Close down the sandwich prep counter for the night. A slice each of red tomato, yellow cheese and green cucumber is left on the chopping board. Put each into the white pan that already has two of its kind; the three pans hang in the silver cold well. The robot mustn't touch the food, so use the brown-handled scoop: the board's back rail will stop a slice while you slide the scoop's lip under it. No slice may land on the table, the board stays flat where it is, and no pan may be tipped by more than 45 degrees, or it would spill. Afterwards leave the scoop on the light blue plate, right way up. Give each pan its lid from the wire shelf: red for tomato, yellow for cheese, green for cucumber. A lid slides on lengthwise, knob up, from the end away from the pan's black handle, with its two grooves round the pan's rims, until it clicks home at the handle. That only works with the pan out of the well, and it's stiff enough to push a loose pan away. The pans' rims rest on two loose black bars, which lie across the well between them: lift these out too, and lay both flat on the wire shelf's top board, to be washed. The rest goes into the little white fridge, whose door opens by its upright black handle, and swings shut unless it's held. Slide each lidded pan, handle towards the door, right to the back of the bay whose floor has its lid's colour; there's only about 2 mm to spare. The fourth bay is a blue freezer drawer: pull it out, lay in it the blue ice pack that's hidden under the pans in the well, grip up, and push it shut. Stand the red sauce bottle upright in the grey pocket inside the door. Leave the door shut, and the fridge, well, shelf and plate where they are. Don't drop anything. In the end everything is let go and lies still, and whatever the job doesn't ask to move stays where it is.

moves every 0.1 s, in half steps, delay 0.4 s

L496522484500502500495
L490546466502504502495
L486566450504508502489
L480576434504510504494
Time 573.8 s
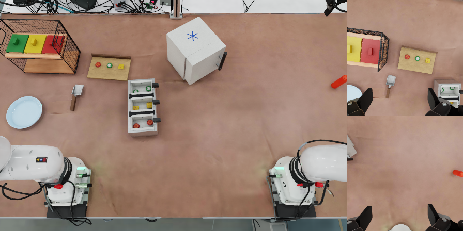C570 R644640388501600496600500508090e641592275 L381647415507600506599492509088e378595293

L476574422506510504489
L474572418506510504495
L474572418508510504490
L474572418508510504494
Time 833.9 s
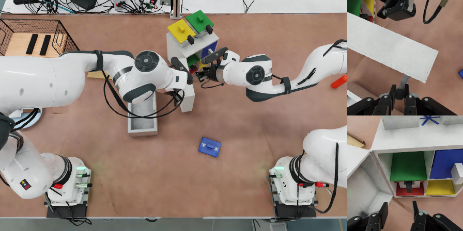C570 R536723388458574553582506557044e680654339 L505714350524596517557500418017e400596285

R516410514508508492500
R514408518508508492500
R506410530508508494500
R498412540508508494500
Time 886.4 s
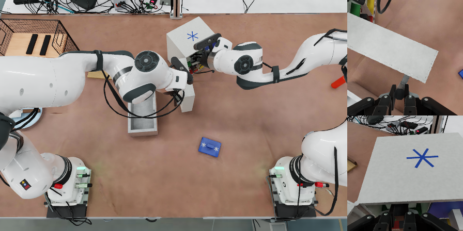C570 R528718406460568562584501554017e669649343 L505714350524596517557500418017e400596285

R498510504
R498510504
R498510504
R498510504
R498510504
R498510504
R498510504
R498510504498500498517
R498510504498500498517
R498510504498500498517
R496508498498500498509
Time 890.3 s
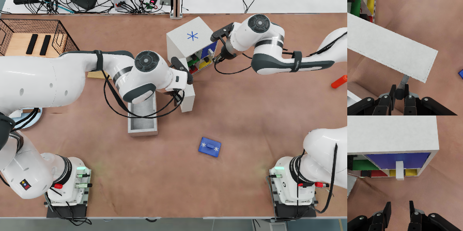C570 R558723401483595527583500555034e679646337 L505714350524596517557500418017e400596285

R482498534
R484500532
R484500530
R484500530
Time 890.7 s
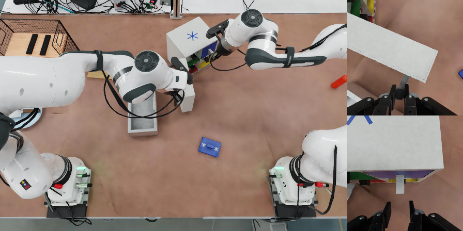C570 R555724406484595525583499555034e674647340 L505714350524596517557500418017e400596285

R482500530
R482500528
R486500522
R488500518
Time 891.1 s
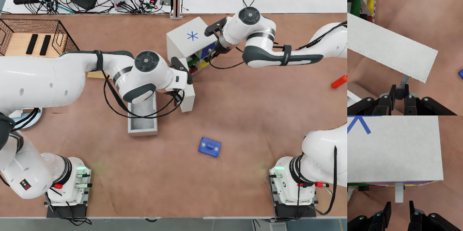C570 R554724409485595526583498555034e672647341 L505714350524596517557500418017e400596285

R490500514
R492500512
R492500512
R492500512
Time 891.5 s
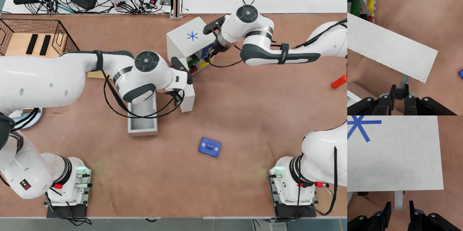C570 R552723411485595526583498555034e670647342 L505714350524596517557500418017e400596285

R492500512
R494500508
R496500504
hold
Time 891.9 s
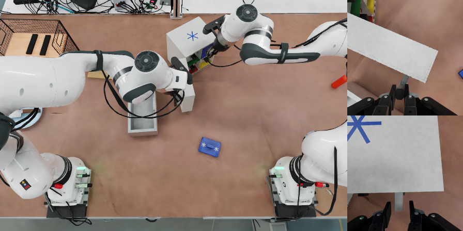C570 R552723412485596525583499555034e669647342 L505714350524596517557500418017e400596285

hold
hold
hold
R500500500500500500467
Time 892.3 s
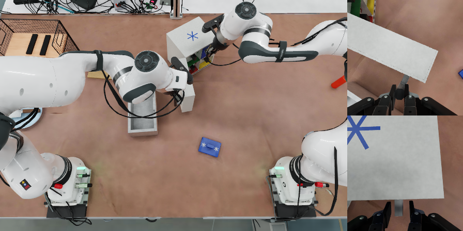C570 R551724413485596524584499555034e668647343 L505714350524596517557500418017e400596285

R500500500500500500467
R500500500500500500467
R500498500500500500484
R502498500502500500487
R502498500502500500487
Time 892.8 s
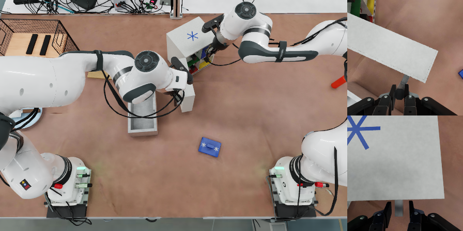C570 R551724413485596524584499555025e668647343 L505714350524596517557500418017e400596285

R502498500502500500487
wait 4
R516498482
R528498462
R540498442
R550498428
R554498420
R556498420
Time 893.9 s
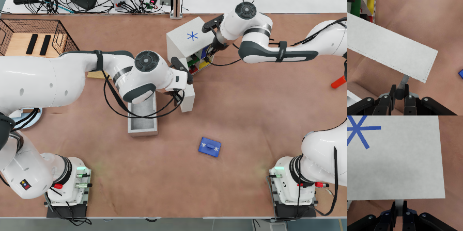C570 R551724412484596524583500555014e669647342 L505714350524596517557500418017e400596285

R552498424
R546498434502506498490
R540498446504506498490
R532498456504506498490
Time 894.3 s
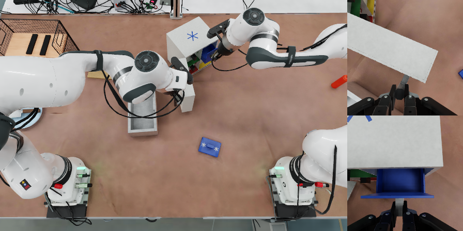C570 R557724404483596523582501557014e676646338 L505714350524596517557500418017e400596285

R526498464504506498490
R522498472504506498490
R520498476504506498490
R514498484504506498490
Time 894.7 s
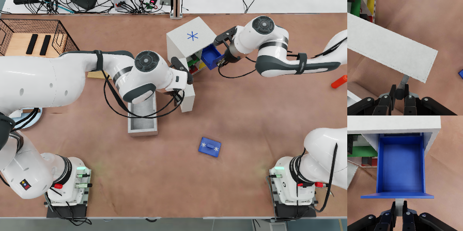C570 R563724395483596522582501557014e683644333 L505714350524596517557500418017e400596285

R514498484504506498490
R514498484504506498490
R516498482504506498490
R514498484504506498490
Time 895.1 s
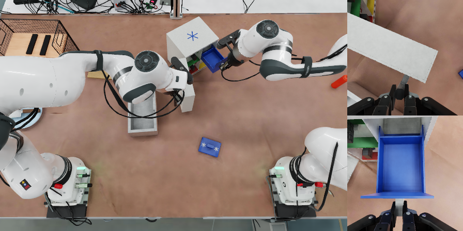C570 R565724391483596522582501557014e687643331 L505714350524596517557500418017e400596285

R512498488504506498490
R508498492504506498490
R506498496504506498490
R506498498504506498490
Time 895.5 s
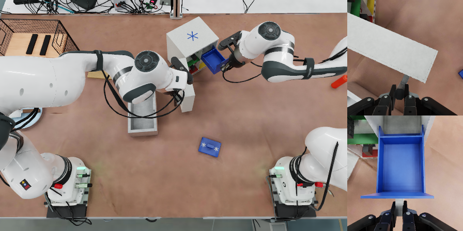C570 R567724389483596522582501557014e688643329 L505714350524596517557500418017e400596285

R504498498504506498490
R504498500504506498490
R502498502
R502498502
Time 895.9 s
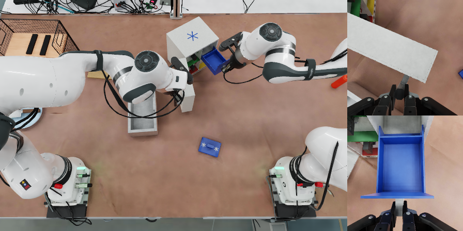C570 R567724388483596522582501557014e689643329 L505714350524596517557500418017e400596285

R502498502
R500498504
R500498504
R500498504
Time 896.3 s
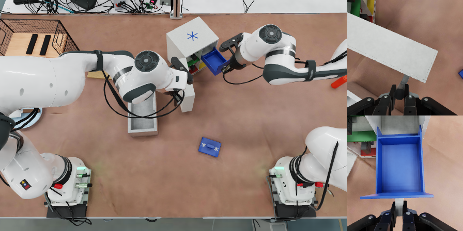C570 R568724387484596524584500555014e689642328 L505714350524596517557500418017e400596285

R500498504
R500498504
R500498504502498500521
R500498504502498500521
R500498504502498500521
R500498502500500500511
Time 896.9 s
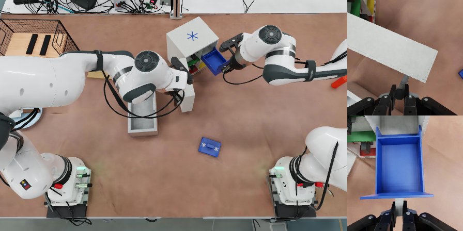C570 R568724387485596524584500554014e689642328 L505714350524596517557500418017e400596285

hold
hold
hold
hold
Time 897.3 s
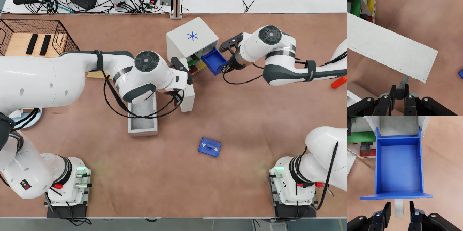C570 R568724388485596525584499555035e689641328 L505714350524596517557500418017e400596285

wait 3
R512480482
R522460466
R530448444498498500500
R536446424494494500500
R532460406490488498500
R526472396488482496500
R518482392488476494508
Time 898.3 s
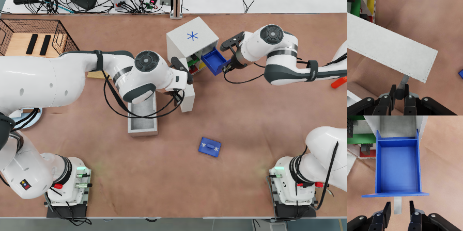C570 R569720387485595527584498555034e690641326 L505714350524596517557500418017e400596285

R512486392486474494508
R508488392486472496510
R506486392486470496500
R502488392486470498500
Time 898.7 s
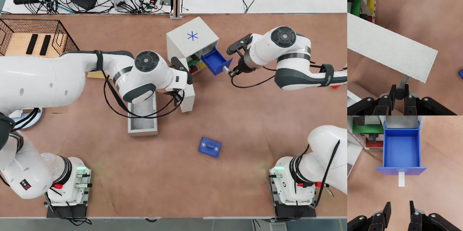C570 R574713376487596525582496557034e695638319 L505714350524596517557500418017e400596285

R500490392484470498500
R494496392484472498500
R488500394484472498500
R480508396484472498500
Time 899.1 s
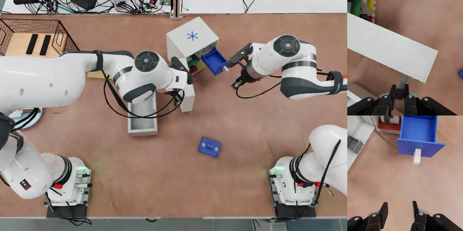C570 R576712362490597521575493566044e698637316 L505714350524596517557500418017e400596285

R472512396484472498500
R462520400484472498500
R454524404484474498500
R446530408484476498500
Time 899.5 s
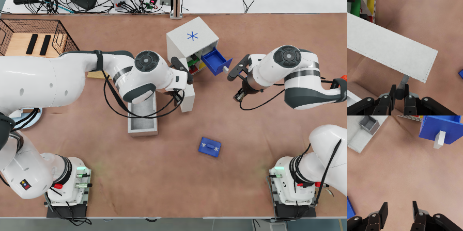C570 R576712348492598517566492574044e698637315 L505714350524596517557500418017e400596285

R444536412484478498500
R440542416486482496500
R438544420488484496500
R436546424490484496500
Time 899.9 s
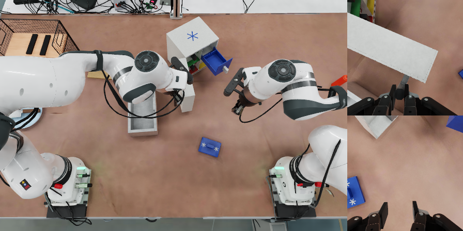C570 R572716335494599513557493582044e696637318 L505714350524596517557500418017e400596285

R436548430492486496500
R436548434494486496500
R436546440496486496500
R446532464498490498500
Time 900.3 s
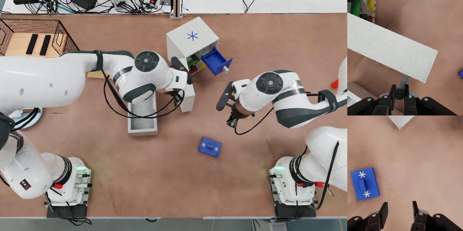C570 R566722323495600507548496587044e688637326 L505714350524596517557500418017e400596285

R448530470500490500500
R450526474500492500500
R452528474498492500500
R458520482
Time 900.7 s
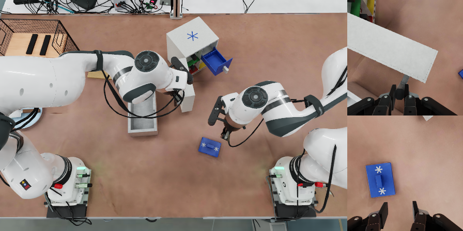C570 R560729311498600502541499591044e677635332 L505714350524596517557500418017e400596285

R460518484
R462516486500496502500
R464516486
R466516486500496502500
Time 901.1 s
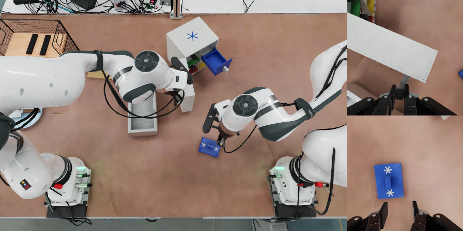C570 R556733306500600501537499593044e668634336 L505714350524596517557500418017e400596285

R466514488
R466514488500496504500
R466514488
R468514490500496502500e458480498
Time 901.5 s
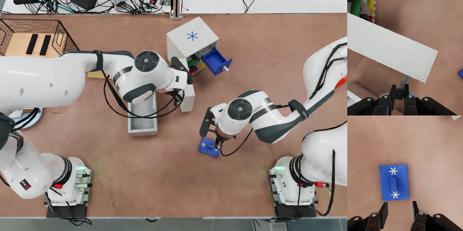C570 R554735303501600500535499594044e663634338 L505714350524596517557500418017e400596285

R472510494e464480496
R474506498
R476504500
R478502500
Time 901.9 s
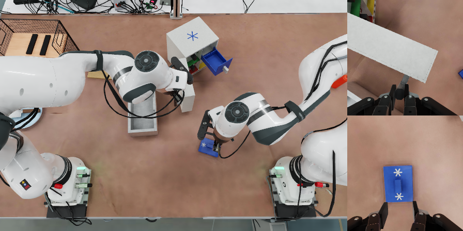C570 R552737301501600500534500594044e660634339 L505714350524596517557500418017e400596285

R480502500
R484502500
R490502500
R496502498
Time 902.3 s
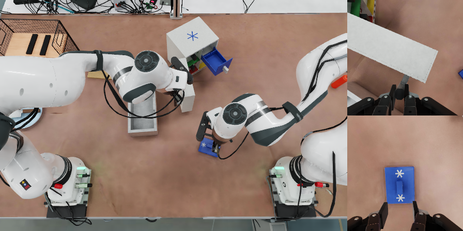C570 R551737301501600500533500594044e658633339 L505714350524596517557500418017e400596285

hold
hold
R504498498
R502498498
